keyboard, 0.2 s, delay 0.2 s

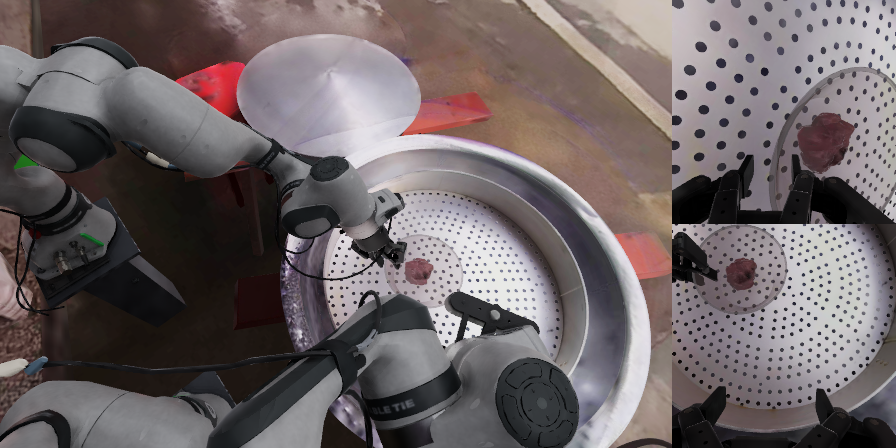R 198 656 90, 10 97 23, 91 0 -42, 89. L 134 819 340, 42 89 -15, 84 -45 -31, 41. Camera 902, 0 88 48, 100 0 0

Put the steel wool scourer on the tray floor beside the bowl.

L> a1 r2 x1
